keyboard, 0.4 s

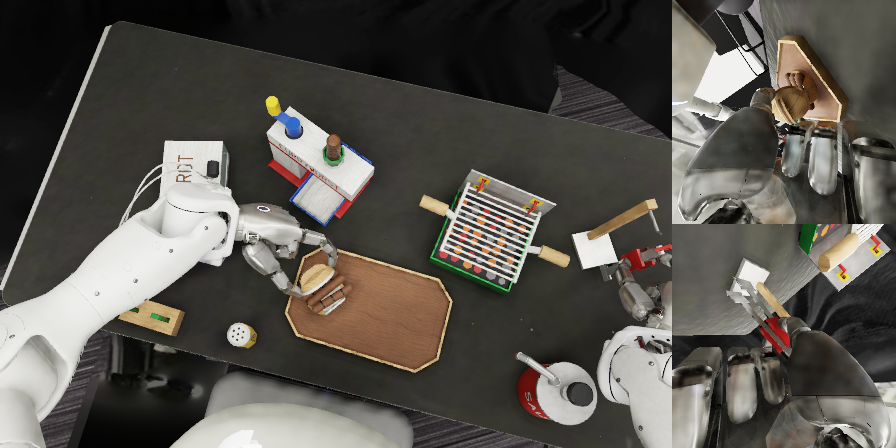R 477 852 172, -14 70 70, -98 -2 -17, 22, tips -40 -85 199, -37 -113 198, -17 -80 100, 3 -81 93, 21 -87 83. L -45 908 156, 45 60 -66, 69 24 69, 64, tips -43 67 201, -43 145 201, -12 80 100, 7 81 93, 26 87 83. Camera 972, 0 96 26, 100 0 0

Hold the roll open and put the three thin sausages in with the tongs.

R> z2 L> d3 s4 i6 j5 x44
